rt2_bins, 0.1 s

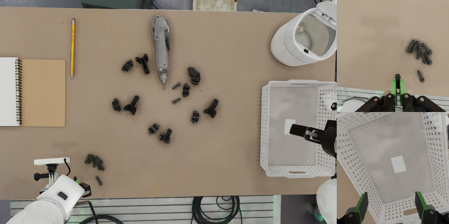R 461 -429 127, 0 0 -100, -30 -95 0, 83. L 309 229 64, 1 0 -100, 13 -99 0, 4. Camera 557 -4 803, -5 -6 -100, 0 -100 6

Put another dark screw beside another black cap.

0 128 128 128 128 128 128 0 129 126 129 128 128 128 254
